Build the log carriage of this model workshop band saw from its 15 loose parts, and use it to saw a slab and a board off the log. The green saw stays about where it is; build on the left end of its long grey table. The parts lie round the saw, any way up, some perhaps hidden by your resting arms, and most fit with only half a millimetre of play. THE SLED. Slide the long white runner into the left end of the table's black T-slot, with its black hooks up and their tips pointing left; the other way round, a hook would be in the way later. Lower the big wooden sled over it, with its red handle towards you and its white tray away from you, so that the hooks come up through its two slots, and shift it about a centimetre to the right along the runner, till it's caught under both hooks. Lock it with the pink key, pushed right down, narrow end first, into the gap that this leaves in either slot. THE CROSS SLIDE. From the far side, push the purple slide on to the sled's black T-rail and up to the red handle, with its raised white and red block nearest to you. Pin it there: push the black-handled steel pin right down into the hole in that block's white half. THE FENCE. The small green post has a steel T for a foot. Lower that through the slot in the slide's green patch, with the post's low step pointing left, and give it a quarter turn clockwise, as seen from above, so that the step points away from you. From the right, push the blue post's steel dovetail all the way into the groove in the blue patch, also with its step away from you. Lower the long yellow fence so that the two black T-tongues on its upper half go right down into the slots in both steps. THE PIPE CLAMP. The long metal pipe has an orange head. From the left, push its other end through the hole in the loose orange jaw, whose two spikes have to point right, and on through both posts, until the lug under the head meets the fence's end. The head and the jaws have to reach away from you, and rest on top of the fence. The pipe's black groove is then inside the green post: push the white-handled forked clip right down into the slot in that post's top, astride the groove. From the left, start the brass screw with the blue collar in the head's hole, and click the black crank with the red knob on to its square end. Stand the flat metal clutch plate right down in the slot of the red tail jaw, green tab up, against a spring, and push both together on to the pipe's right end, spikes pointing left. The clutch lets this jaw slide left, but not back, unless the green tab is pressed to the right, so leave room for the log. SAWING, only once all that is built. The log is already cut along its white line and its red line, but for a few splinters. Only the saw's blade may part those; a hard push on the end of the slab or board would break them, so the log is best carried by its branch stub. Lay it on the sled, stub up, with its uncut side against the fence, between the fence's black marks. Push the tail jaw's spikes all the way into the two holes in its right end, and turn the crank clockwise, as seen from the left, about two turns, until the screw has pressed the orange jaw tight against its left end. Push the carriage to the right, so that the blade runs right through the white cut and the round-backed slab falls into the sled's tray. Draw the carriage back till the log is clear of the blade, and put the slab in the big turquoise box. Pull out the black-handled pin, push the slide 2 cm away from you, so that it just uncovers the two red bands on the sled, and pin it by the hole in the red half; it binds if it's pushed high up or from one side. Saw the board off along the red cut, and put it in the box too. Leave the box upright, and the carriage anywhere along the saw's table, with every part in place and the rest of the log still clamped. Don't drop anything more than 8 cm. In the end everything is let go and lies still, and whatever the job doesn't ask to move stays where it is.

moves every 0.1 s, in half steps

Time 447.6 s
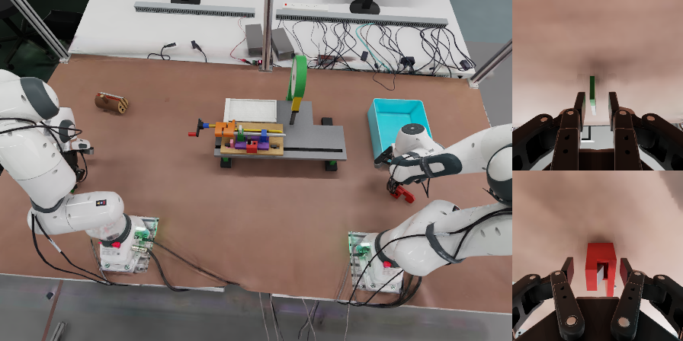C567 R661770345527592473574498567058e645614293 L298775346489571430598499482025e353628344

R516526491494498498500 L488526495
R516524491494498498500 L488524497
R514524491494498498500 L488524497
R512520493 L488524499
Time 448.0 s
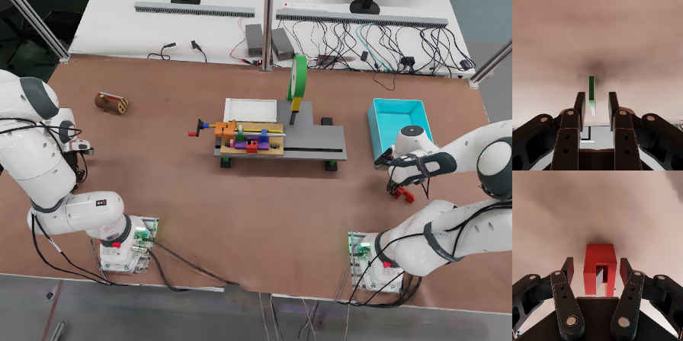C567 R662772344527592472574499567058e642614296 L298775345489571430598498482025e353628343

R512516493 L488522499
R510514494 L488522499
R508512496 L486522499
R508512496 L486522499
R508512496 L488522499
R508512496 L488522499
R508512496 L488522499
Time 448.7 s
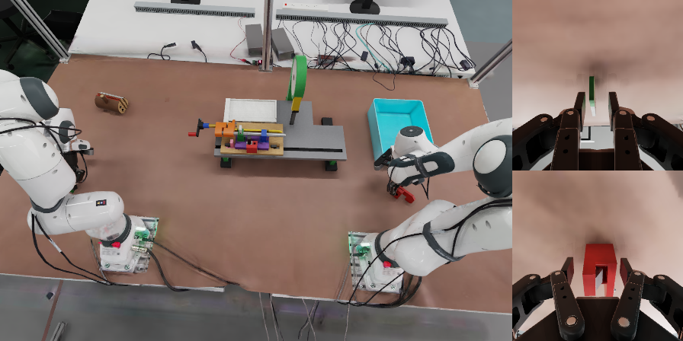C567 R662773344528592472574499568058e640614297 L298775345489571430598499482025e353628344

R508512496 L488522499
R510510496 L488522499
R510508496 L488520499
R508504498 L490516502
